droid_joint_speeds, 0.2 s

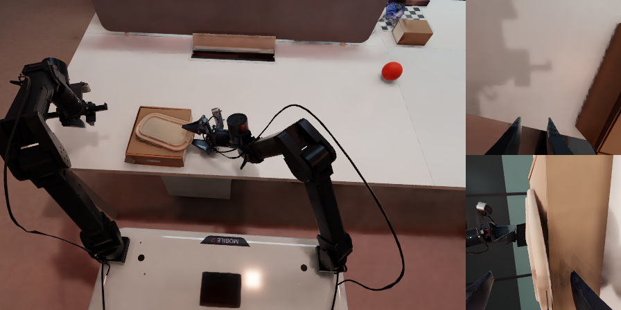R joints 39 129 69 47 -37 82, 361 129 81, 21 96 -18, -5 -17 -98, 74. L joints 24 103 90 -65 2 8, 355 447 120, 15 4 -99, 25 -97 0, 25. Camera -147 -23 828, 50 1 -86, 4 -100 2

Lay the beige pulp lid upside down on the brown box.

[-0.08, -0.13, -0.24, 0.10, -0.08, -0.03, 0.15, 0.00, 0.00, 0.00, 0.00, 0.00, 0.00, 0.70]
